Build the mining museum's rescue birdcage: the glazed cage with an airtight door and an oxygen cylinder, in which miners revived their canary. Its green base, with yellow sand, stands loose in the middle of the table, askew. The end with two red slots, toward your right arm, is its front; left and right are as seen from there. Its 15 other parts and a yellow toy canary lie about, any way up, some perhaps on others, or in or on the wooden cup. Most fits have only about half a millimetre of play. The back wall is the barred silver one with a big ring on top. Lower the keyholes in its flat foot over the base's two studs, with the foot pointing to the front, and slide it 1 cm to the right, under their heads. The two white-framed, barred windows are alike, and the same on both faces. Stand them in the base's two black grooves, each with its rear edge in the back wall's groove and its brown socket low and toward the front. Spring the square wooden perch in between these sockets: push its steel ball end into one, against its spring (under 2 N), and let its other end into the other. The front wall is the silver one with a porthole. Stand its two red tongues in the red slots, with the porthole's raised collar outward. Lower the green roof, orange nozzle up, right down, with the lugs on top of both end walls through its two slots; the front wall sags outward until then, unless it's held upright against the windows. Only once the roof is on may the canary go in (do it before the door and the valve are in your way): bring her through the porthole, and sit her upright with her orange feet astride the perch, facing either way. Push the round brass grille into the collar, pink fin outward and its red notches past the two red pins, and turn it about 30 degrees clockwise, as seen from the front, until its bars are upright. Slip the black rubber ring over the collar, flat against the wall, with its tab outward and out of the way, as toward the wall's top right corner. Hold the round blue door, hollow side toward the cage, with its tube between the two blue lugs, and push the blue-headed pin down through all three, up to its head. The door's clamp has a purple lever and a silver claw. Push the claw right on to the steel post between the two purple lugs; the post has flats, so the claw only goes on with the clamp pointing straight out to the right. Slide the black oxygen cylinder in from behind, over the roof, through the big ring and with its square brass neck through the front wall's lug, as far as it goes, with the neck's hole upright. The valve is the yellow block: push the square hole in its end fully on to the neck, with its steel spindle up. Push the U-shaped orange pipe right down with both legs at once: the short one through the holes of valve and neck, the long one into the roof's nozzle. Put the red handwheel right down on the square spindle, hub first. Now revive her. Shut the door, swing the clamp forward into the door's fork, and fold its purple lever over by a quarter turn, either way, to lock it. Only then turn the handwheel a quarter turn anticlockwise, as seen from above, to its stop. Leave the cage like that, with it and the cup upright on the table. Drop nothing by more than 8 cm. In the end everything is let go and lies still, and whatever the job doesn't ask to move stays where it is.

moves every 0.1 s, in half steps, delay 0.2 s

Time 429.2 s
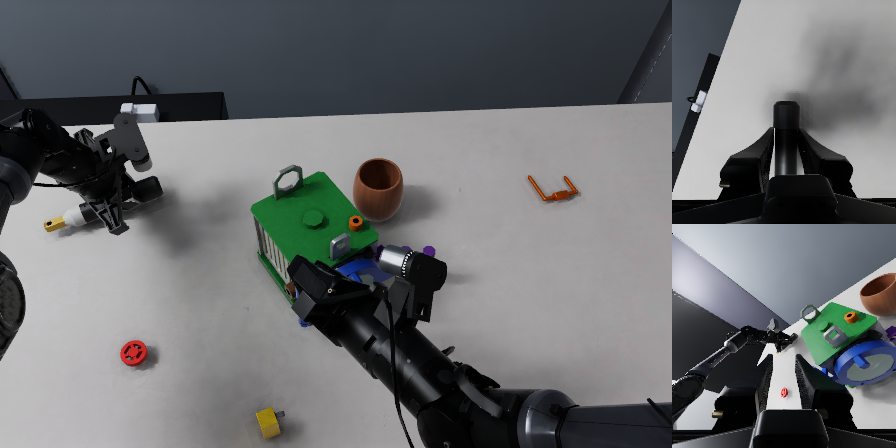C554 R491630329439514578555579529029 L424673387523590538543526413030

R416512501493512511500 L508448481501474492490
R438508501497510510500 L505454490502478496490
R440514501497510510500 L505452492504478496490
R434522503497512512500 L503452490504476496490
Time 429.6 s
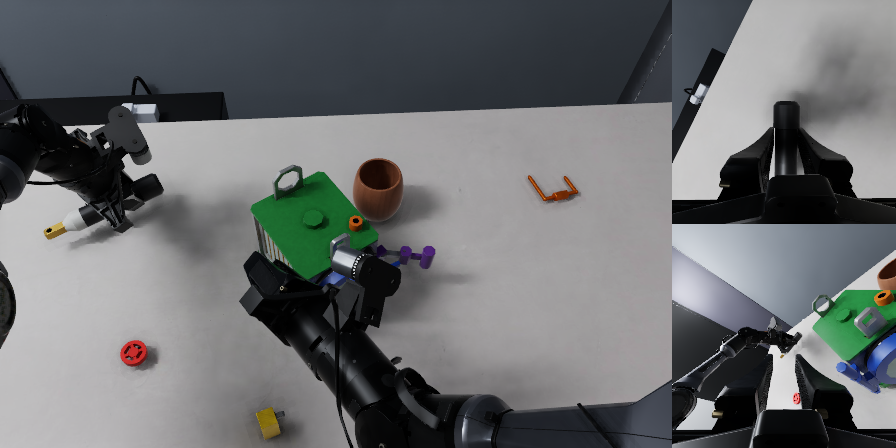C554 R481630330442513581552582524029 L425669384523590537551522417030

R420528502497514514500 L505450488502472494490
R440524499497510510500 L500454494504478496490
R440526499497510510500 L503454492504478496490
R434528501499512512500 L503452490504476494490
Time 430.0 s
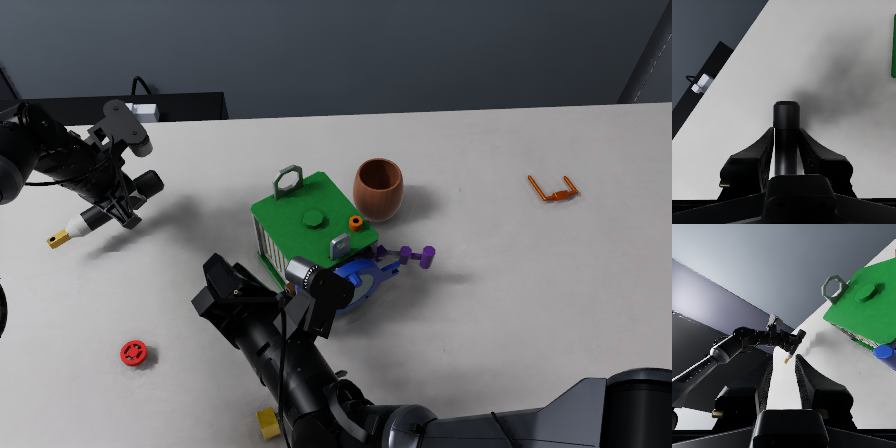C554 R469632330447510584547586520029 L427665381521590539564518425030

R422534500499512514500 L505448486502472494490
R442530497497510510500 L503454492504478496490
R440528497497510510500 L503454492504478496490
R432524499497512512500 L503454490504476494490
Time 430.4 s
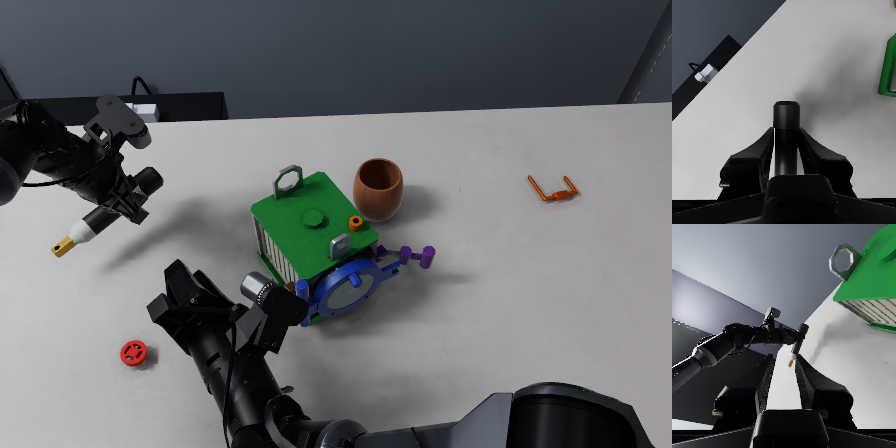C554 R458636330451506587541589517029 L429661378520589540573514434030

R420526500497512514500 L505450486503472492490
R442524497497508508500 L503456492504478496490
R442520495497508508500 L505450488504472494490
R436512497497510510500 L507444483503466492490
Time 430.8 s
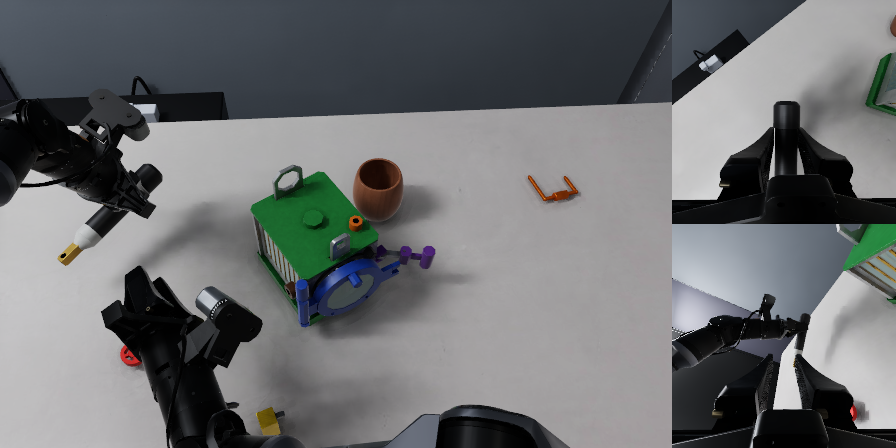C554 R446639330456504590535593514029 L431657376518589541582510444030

R450510498498508506500 L503450486504472494490
R472512494 L505446484505468492490
R490512495 L506446480503466492490
R496510498 L505452486503472492490
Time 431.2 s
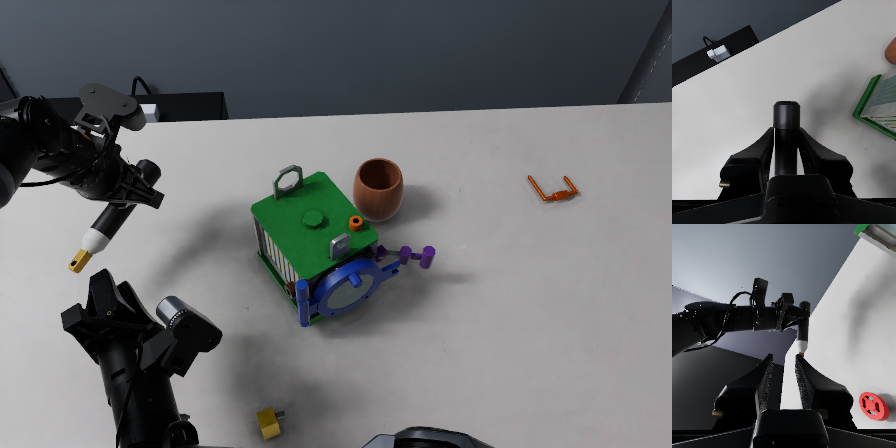C554 R437640330459502591531594512029 L433652373515589543590505457030

R496510498 L505452488502474494490
R496510496 L503456486502476494490
R496508496 L503458482500476494490
R498506496 L501462482500480496490
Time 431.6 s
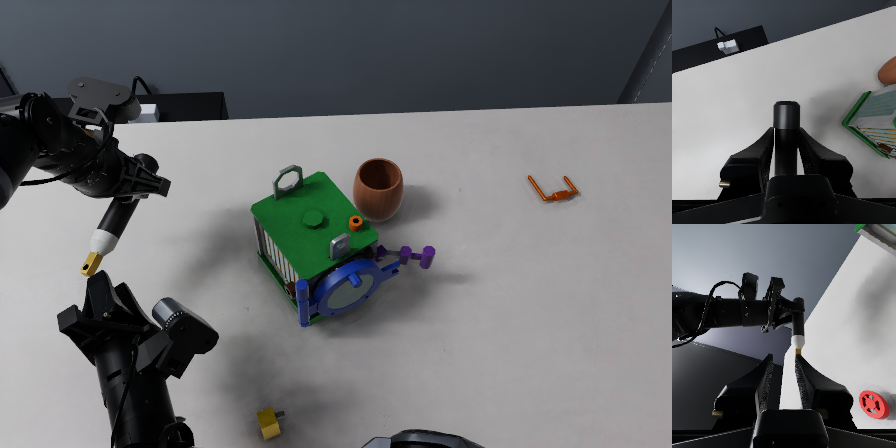C554 R437640330460503592532594511029 L435647370513589545596500472030

R498502498 L499468488502486498490
L499470488502488498490
L499470488502488498490
L501468488502486498490
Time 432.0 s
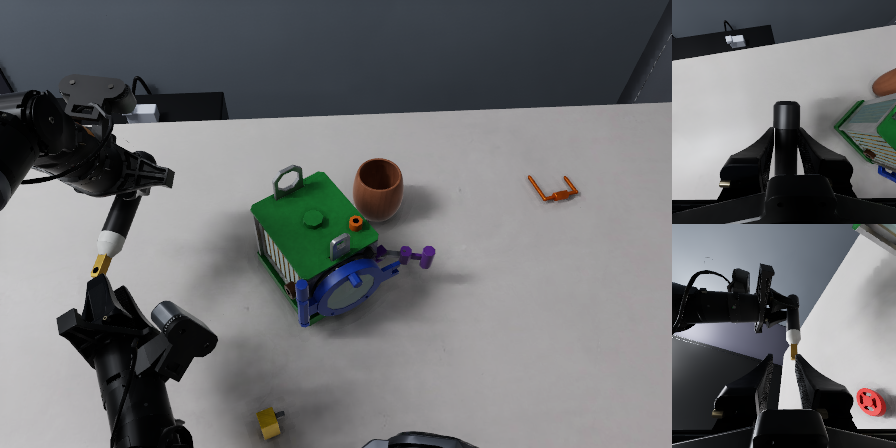C554 R436641330460503592532594511029 L436644368511589545598497482030

L501466488502486498490
L499470490502490500490
L494476494502494500490
L492480495
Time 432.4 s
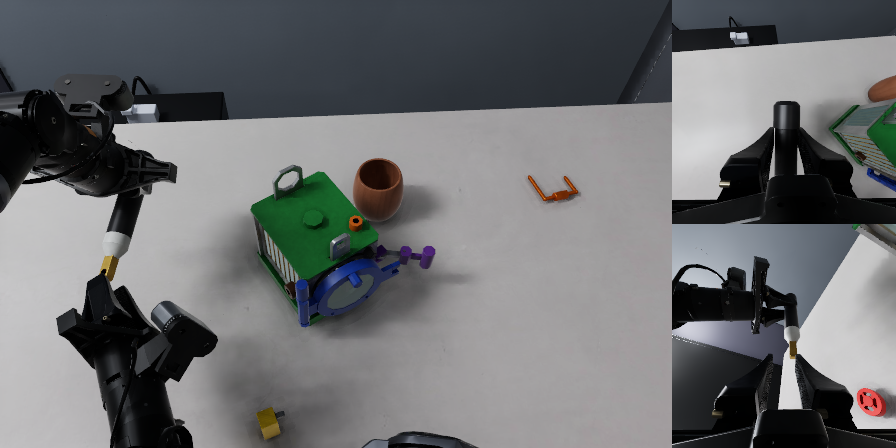C554 R436641330460503592532594511030 L437642367510589545599494489030

L492482497
L492482497
L492480497
L494484498
L494488500
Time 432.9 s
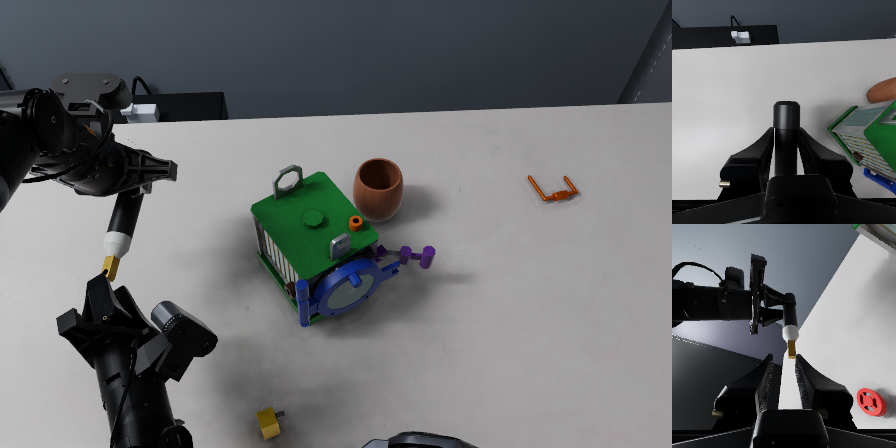C554 R436641330460503592532594511030 L437641366510589545599494491030

L496492502
L498496502
L498498502
L498496502
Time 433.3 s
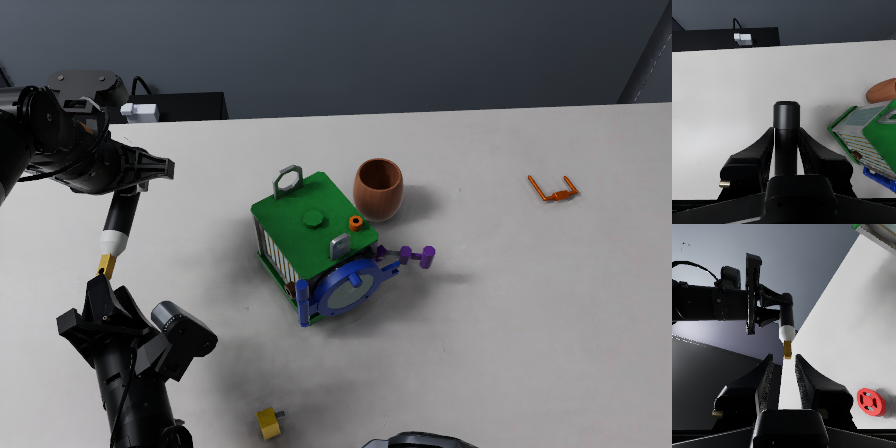C554 R436641330460503592532594511030 L437639366509588546599495491030

L500496502
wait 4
R495504516
R490506527502500498500
R492506529
R491506531
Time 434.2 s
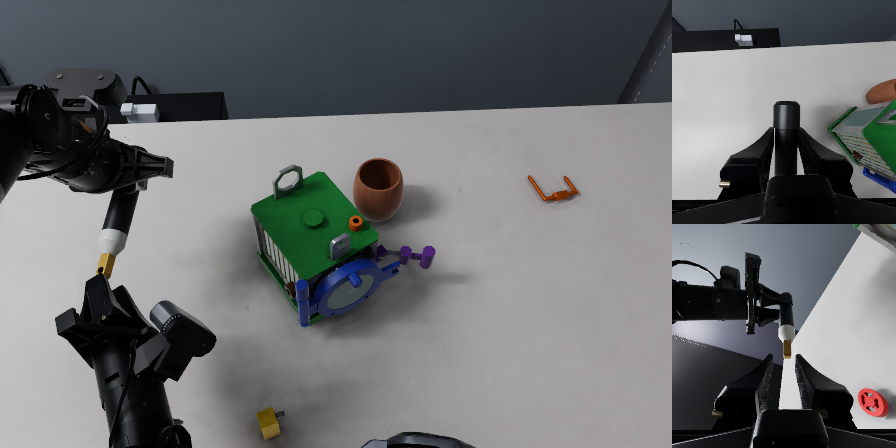C554 R436641330460503592532594511030 L436639366509588546599495491030

R492504529
R490504525
R492504523
R494504520
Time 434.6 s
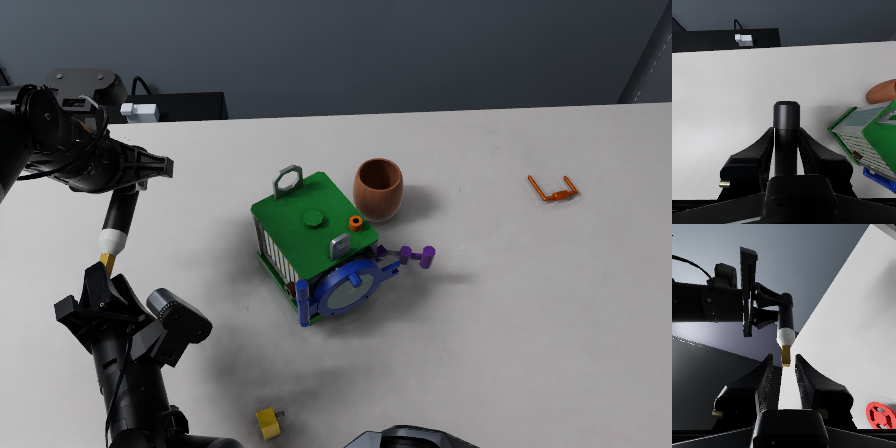C554 R434642335461502592532594512030 L436639366509588546599495491030

R495504518
R492504519
R492504521
R495504518
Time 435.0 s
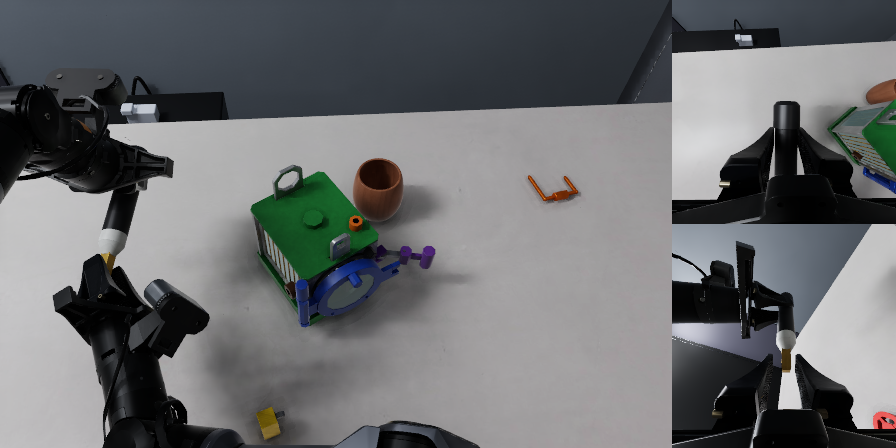C554 R433642337460502592532594512030 L436639366509588546599495491030

R499504512
R499502508
R500502506
R500502506
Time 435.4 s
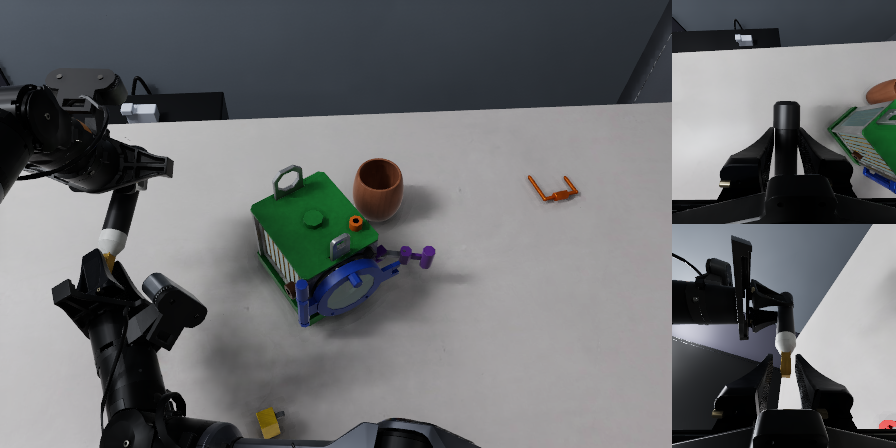C554 R433642339461502592533594512030 L436639366509588546599495491030

R500502506
R500502506
hold
hold
hold
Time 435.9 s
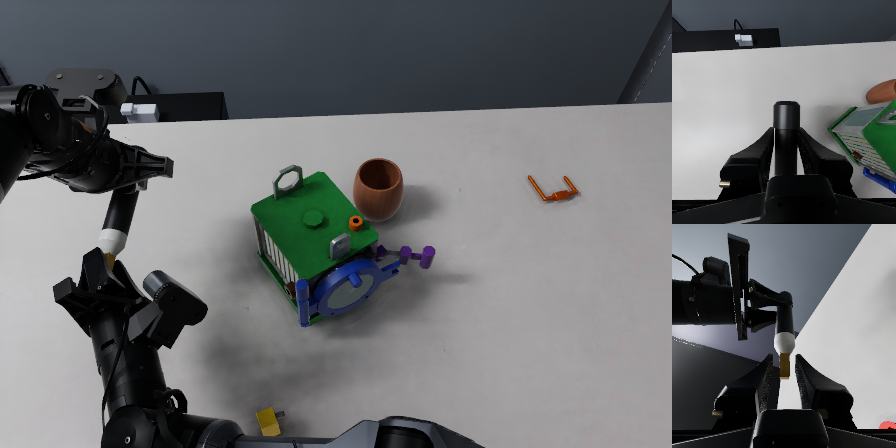C554 R433643339460502592533594512030 L436639366509588546599495491030

R500500498500500500470
R500500500500500500470
R500500498500500500485
R500500500500500500486
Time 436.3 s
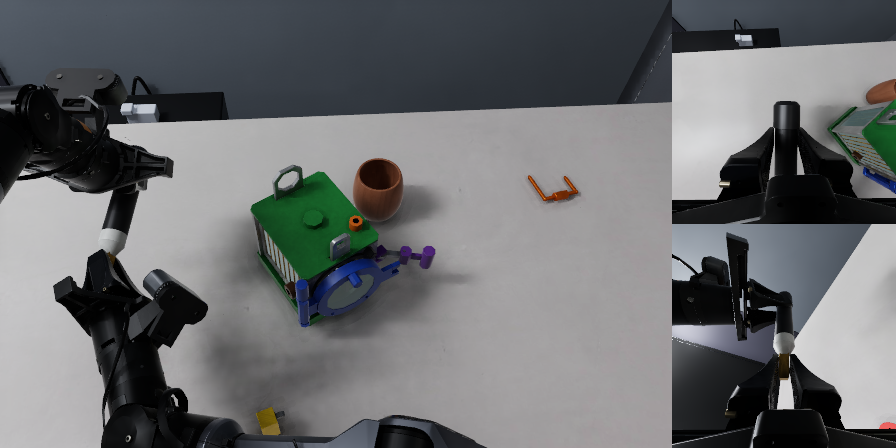C554 R433643340460503592533594512015 L436639366509588546599495491030

R500500500500500500486
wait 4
R500500494500500500514
R499500488500500500505
R499500488
R499500488
R501500492
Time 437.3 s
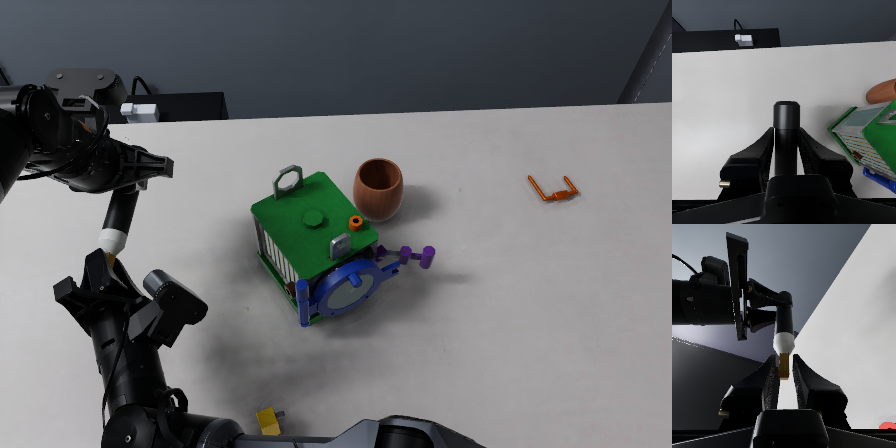C554 R432643339460503592533594511021 L436639366509588546599495491030

R502500494
R502500494
R502498496
R500494496
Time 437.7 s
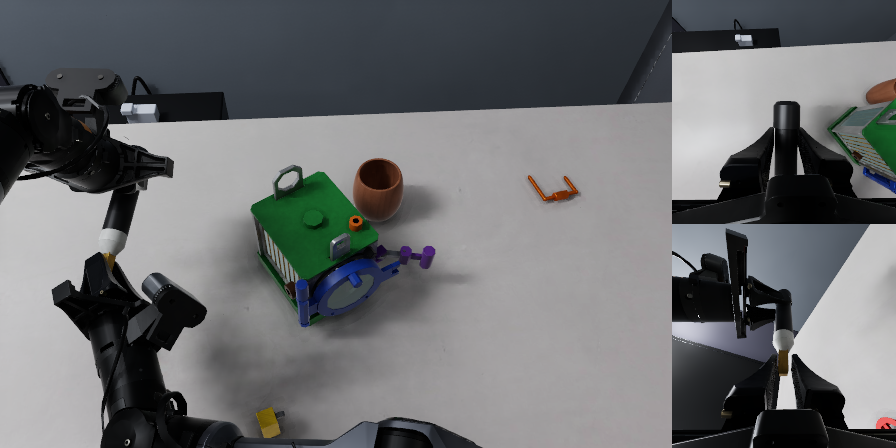C554 R432643339460503591533594511020 L436639366509588546599495491030

R502494498
R502494500
R500496500
R500494500
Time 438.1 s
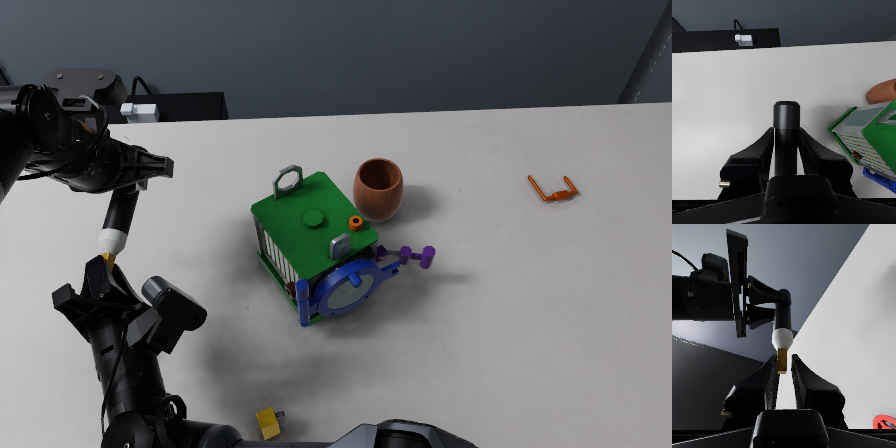C554 R432644338460503592534593511020 L436639366509588546599495491030

R500494500
R500494500
hold
hold
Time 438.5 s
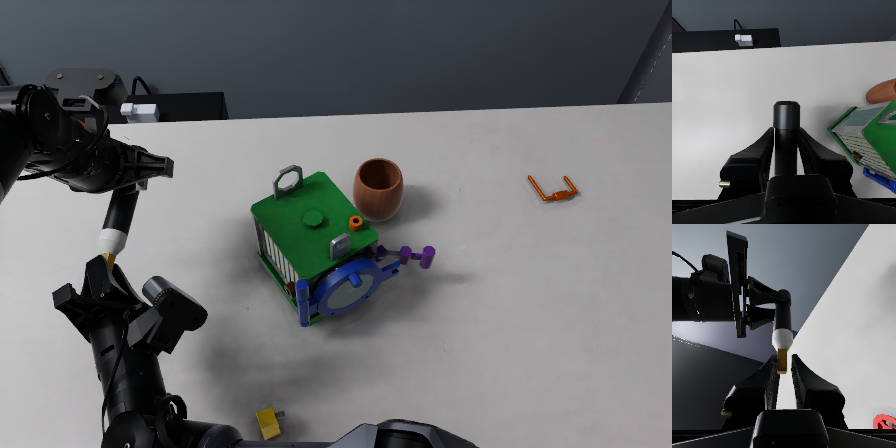C554 R433643338460503592533594511020 L436639366509588546599495491030

R500500500500500500481
R500500500500500500481
R500500500500500500489
R500500500500500500489
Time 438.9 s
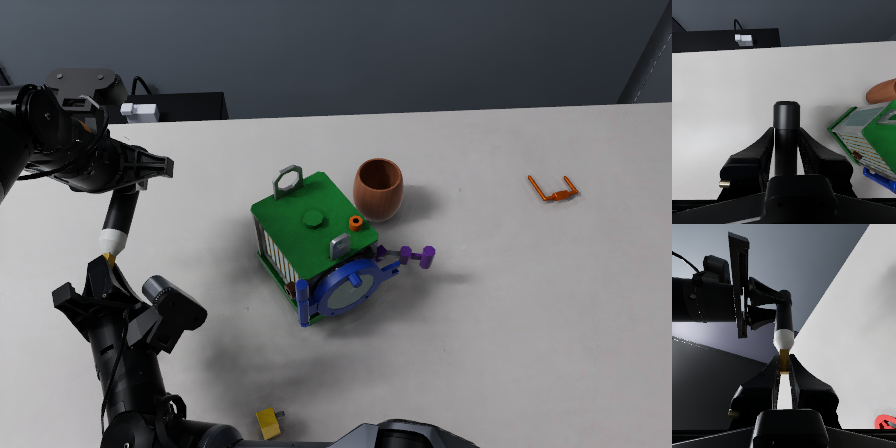C554 R433643338460503592533594511012 L436639366509588546599495491030

R500500502500500500489
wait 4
L498502502500500500519
L500502502500500500519
L500500500500500502515
L498502500
L500504500
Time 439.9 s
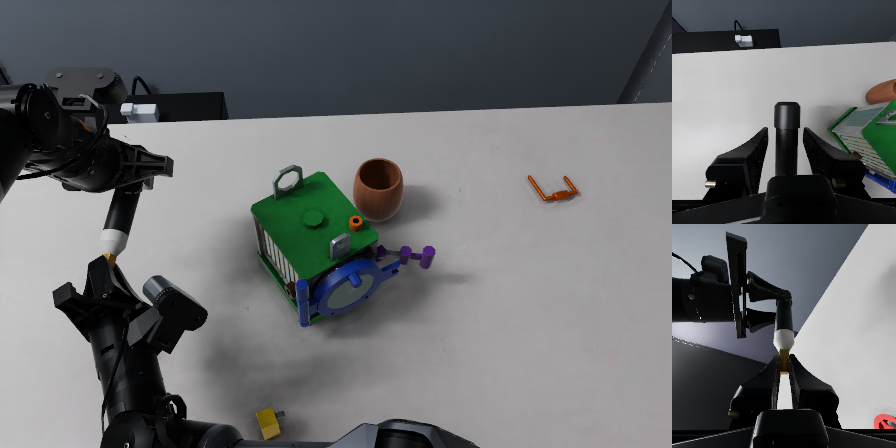C554 R433643338460503592533594511012 L436639366509588547599495491046

L500504500
L502504498
L501492492
L497478484
L496454472
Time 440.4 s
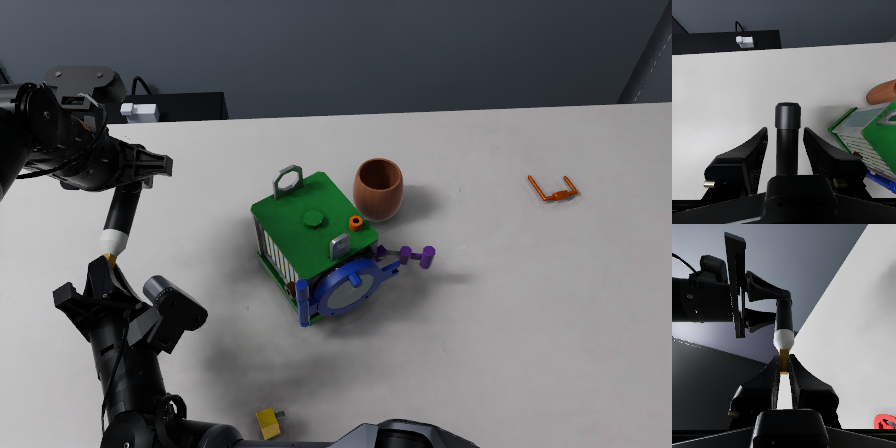C554 R433643338460503592533594511012 L436638366508588547600496491047

L495434461498500498500
L495440465
L517448467495498486500
L535454467492496475500
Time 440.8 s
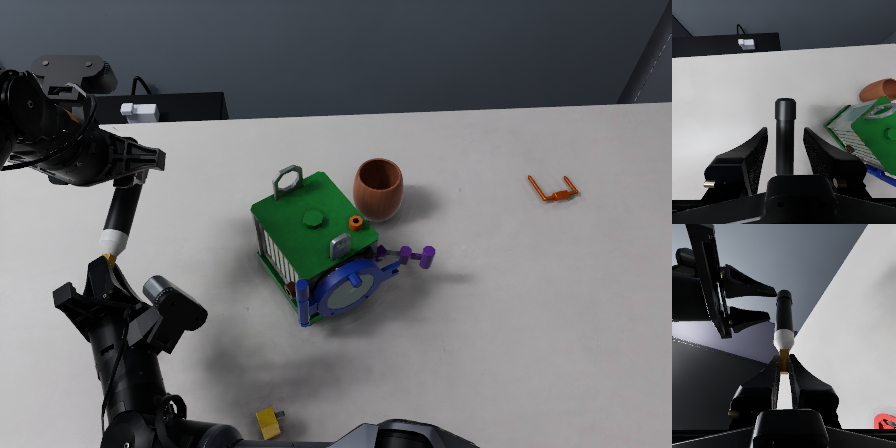C554 R433643338460503592533594511012 L436631362508588547599496491047

R503500490503494492490 L559456469489496461500
R508502479503488484490 L572454472490494453500
R508500481503490486490 L556468480493496465500
R514492471505486482490 L556468480493496465500
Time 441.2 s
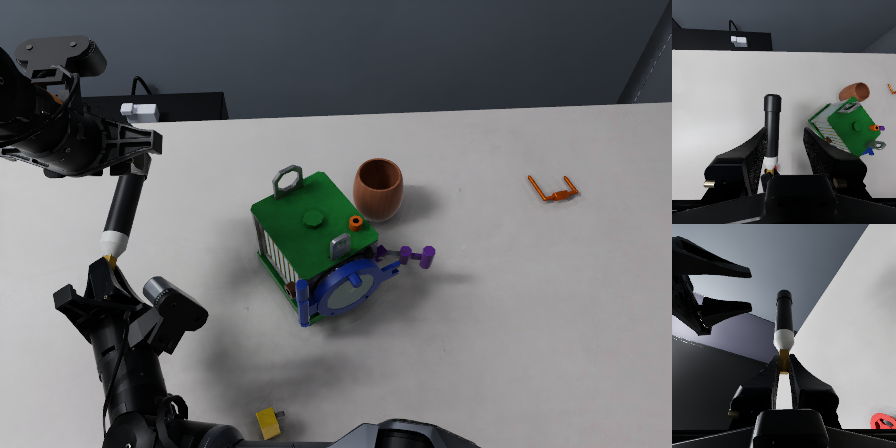C554 R433645337459504591535593512012 L442623358518587545598483493047

R521488460506480476490 L564462479491498461500
R517486463505484482490 L554468482492498469500
R529488458504480480490 L560466481493498465500
R548492450502478476490 L566464479491498461500
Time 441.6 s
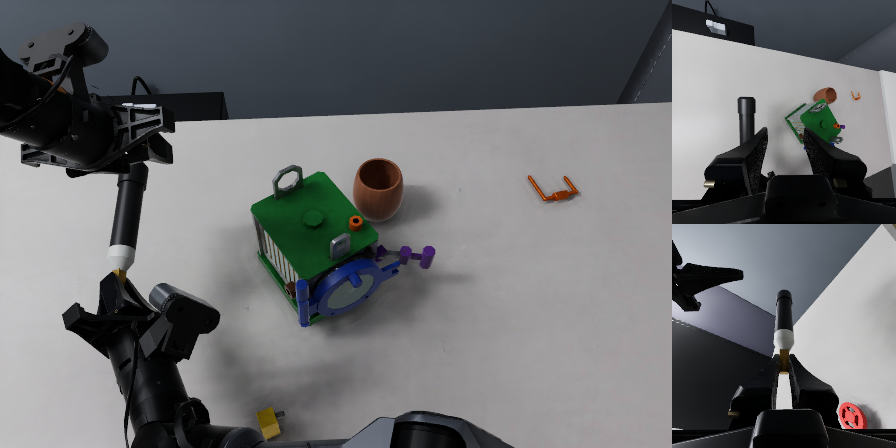C554 R436646334452508588546587517012 L450617356534584543593464497047

R541492459499482482490 L556472482493498467500
R551488466499486486490 L554478482492500469500
R563486469497488488490 L554482482492500469500
R577488470495488488490 L556486482493498467500
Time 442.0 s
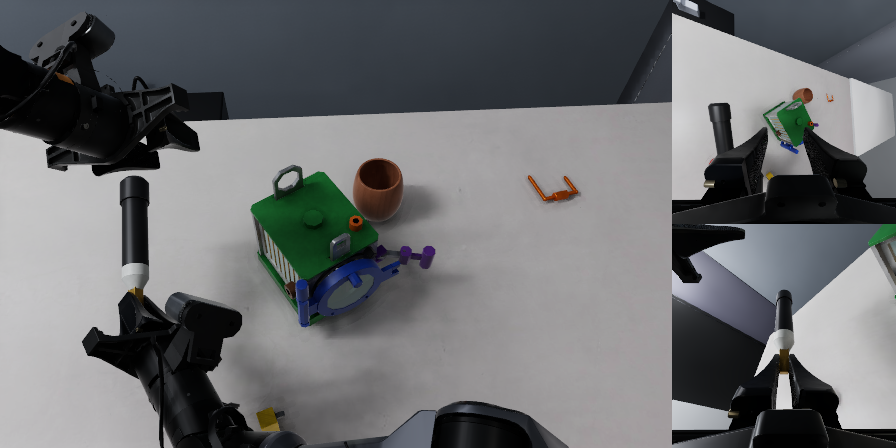C554 R442646328445515582555581522012 L458612354546579542587450500047

R584484481495492492490 L558490483493498465500
R587480487494496498490 L557494486493496465500
R591478491492498499490 L557496488493496465500
R563480495 L541498493496496476500
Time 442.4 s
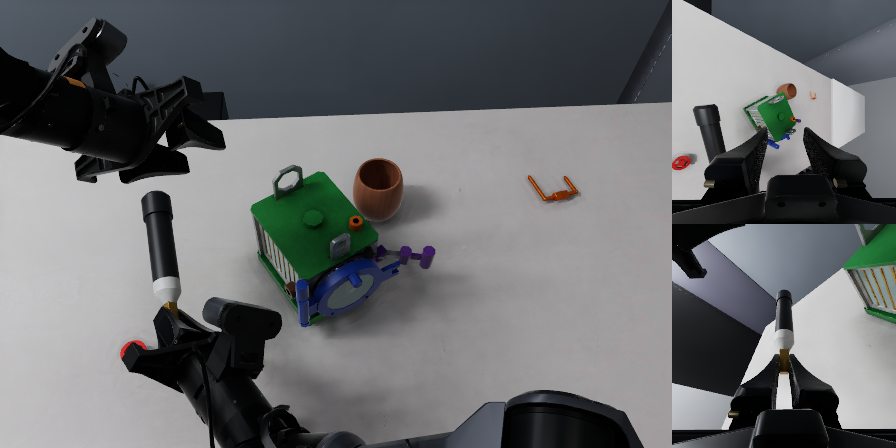C554 R453646323441522577560576525012 L466610351557572539578437503047

R562476501493504507490 L533502495498496480500
R570472502493506511490 L529506494498496480500
R584468505491510513490 L533508495498498478500
R562474505495508512490 L524506496499498484500
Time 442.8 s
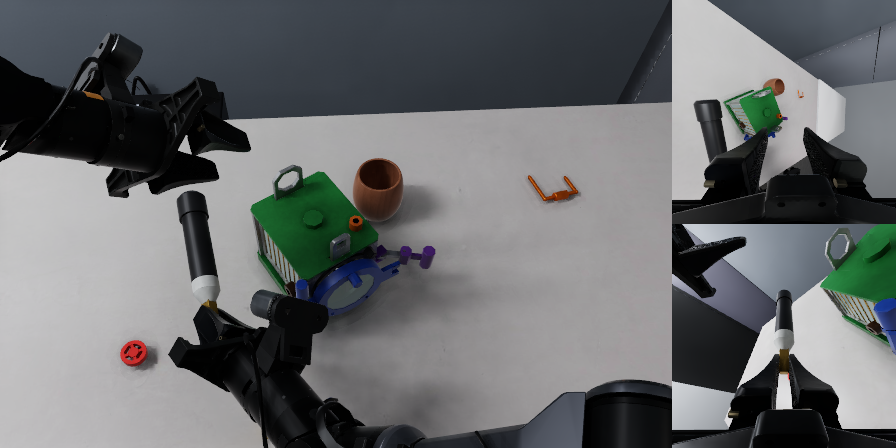C554 R466643322440526576560577522012 L474610349566564538567426507047

R559468509495510516490 L516500499501500490500
R565462511494512522490 L506498500
R573454514494514526490 L504498500
R575444516493518532490
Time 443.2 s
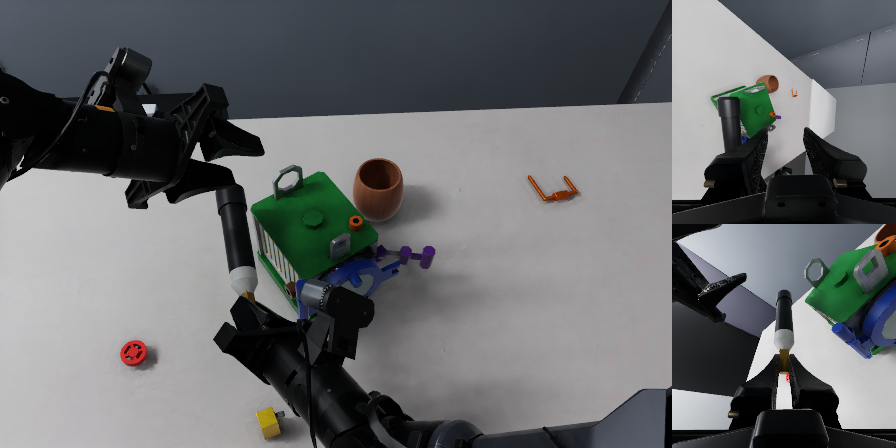C554 R477639322442526577556581516012 L477611349570560538562422508047

R573436518495518538490
R555446514497514532490
R547442510501512536490
R540440501503508540490
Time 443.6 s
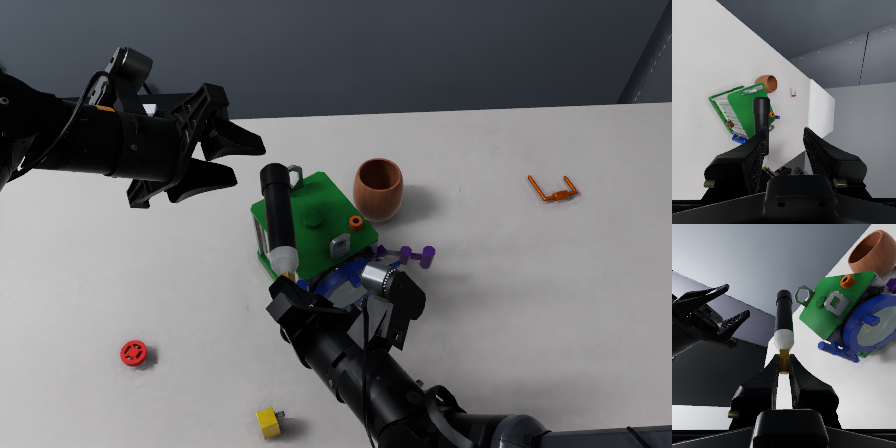C554 R487631324444521580544589507012 L477611349571559538561421508047

R532450501503506532490
R517456485504498530490
R506464474504492526490
R501468468504490524490
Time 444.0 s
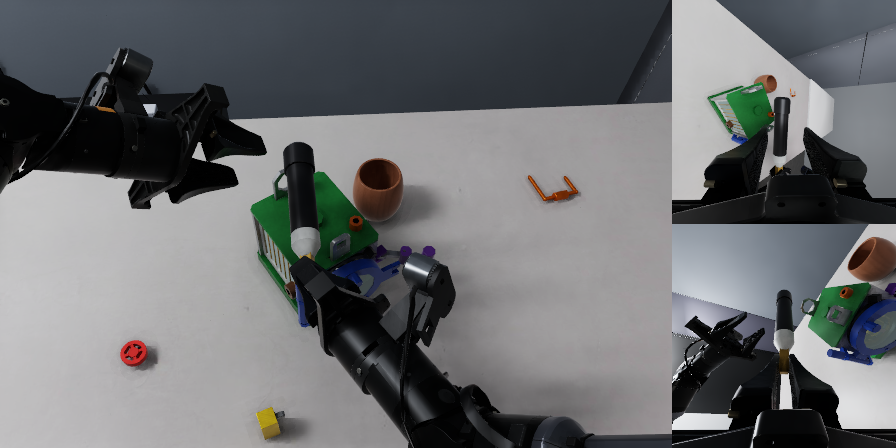C554 R492625325444513582530595505012 L477611349571559538561421508047

R500474474504492520490
R498480478505492516490
R498484478505492512490
R498486478503492510490
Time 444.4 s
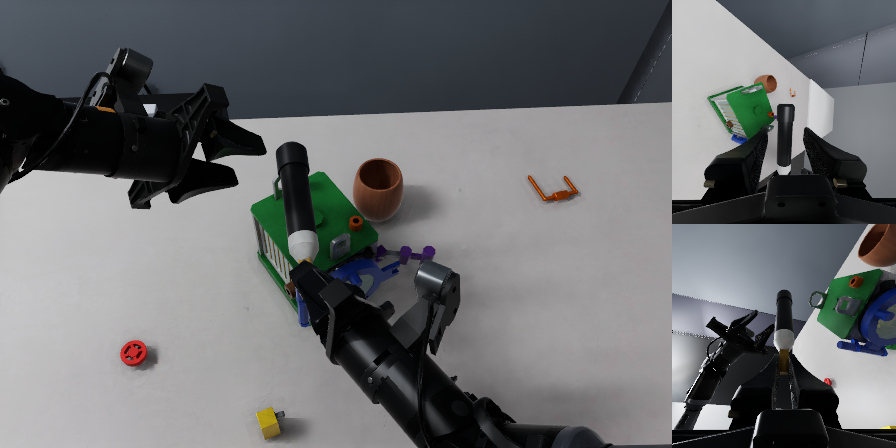C554 R491621321439506579518598507012 L477611349571559538561421508047

R498486478503492508490
R498486480503494508490
R498488480503494508490
R499488484503496508490
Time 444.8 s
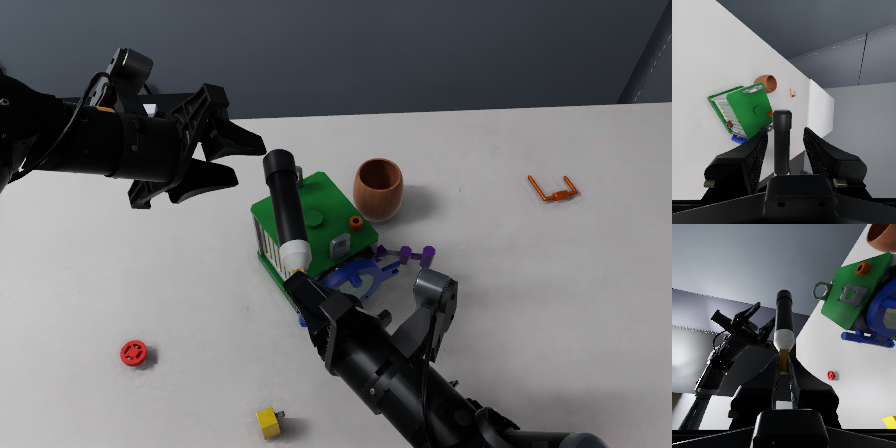C554 R490621318435504576515598508012 L477611349571559538561421508047

R503488490503498508490
R504488494504500506490
R506488496504502506490
R506488496504502506490
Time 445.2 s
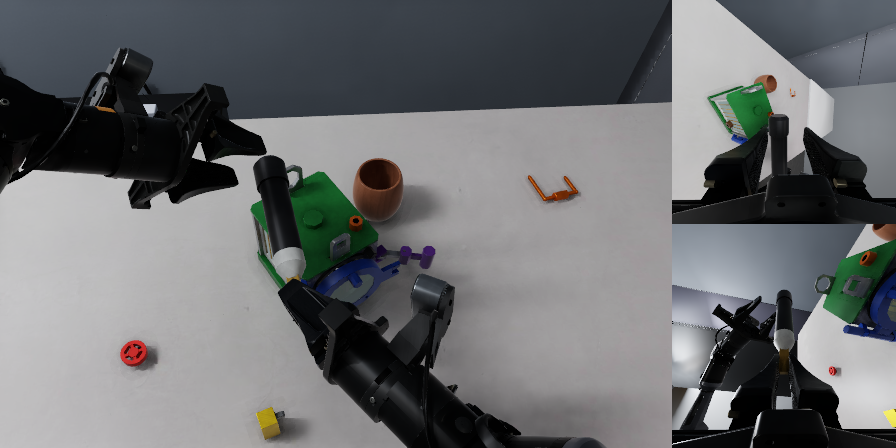C554 R489621316432503574514599509012 L477611349571559538561421508047

R506488496504502506490
R506490498
R504494500
R504498500
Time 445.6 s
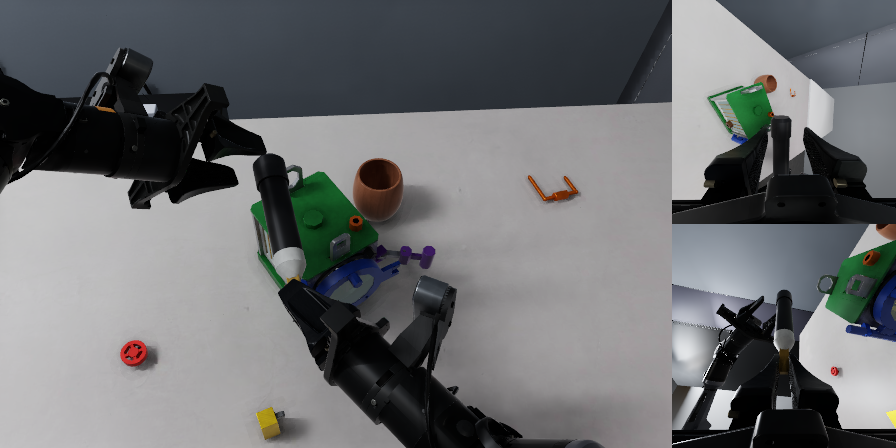C554 R489620316432501574512599510012 L477611349571559538561421508047

hold
hold
hold
hold
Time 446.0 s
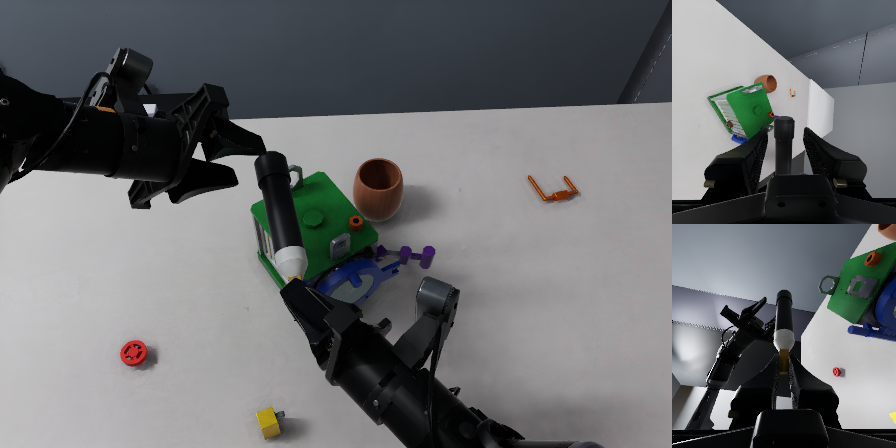C554 R490619315432500574511599511012 L477611349571559538561421508047

L508508503498498504505
L518514503497498508505
L525522508497498508500
L527526510497498508500
L523526514497500508500
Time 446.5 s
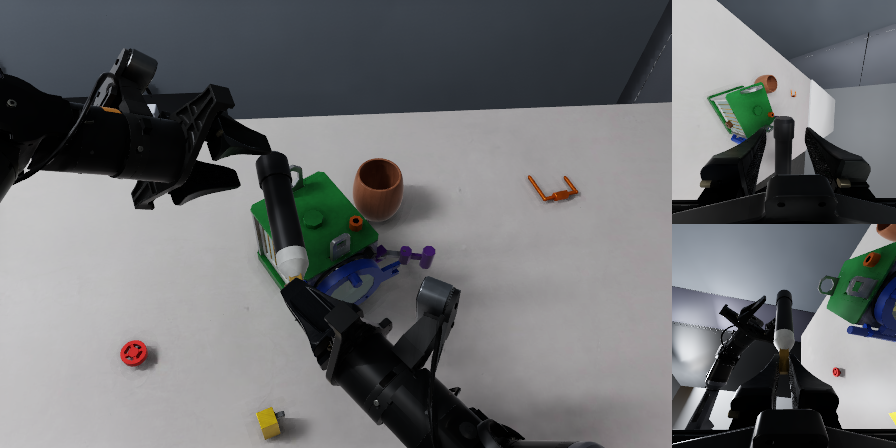C554 R490619316433500574511599510012 L479611349570560539562422509051

L519524514498500506500
L517520513
L515518513
L513516511
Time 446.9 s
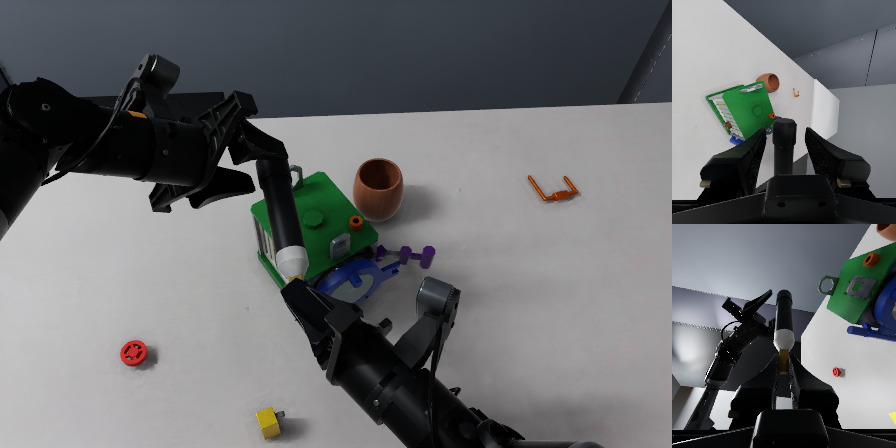C554 R490619316433500574511599510012 L482614350569562538564423510052

L513516511
L515516511
L513514509
L509510507
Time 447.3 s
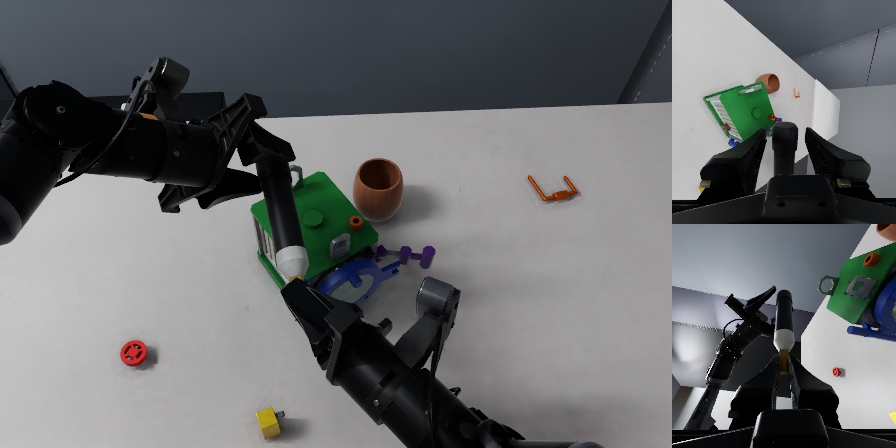C554 R490619316433500574511599510012 L484616351568562538564424510052

L506506506
L504506506
L504506504
L504506502
